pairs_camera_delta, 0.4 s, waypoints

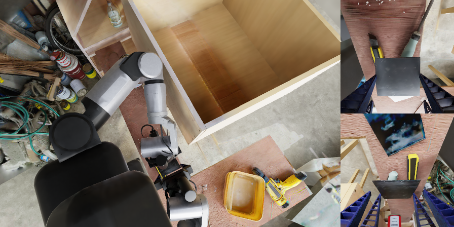R 2 260 852, -14 -4 99, -90 41 -12, 103. L -20 218 886, 3 35 94, 90 -41 13, 86. Camera 985, 0 -29 -96

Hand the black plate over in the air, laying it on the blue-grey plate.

R: position x=-2 y=+2 z=+20 rotation rx=-0.5 ry=+0.1 rz=-0.2 | L: position x=+0 y=+0 z=+0 rotation rx=-0.1 ry=+0.0 rz=+0.0 grip=-18
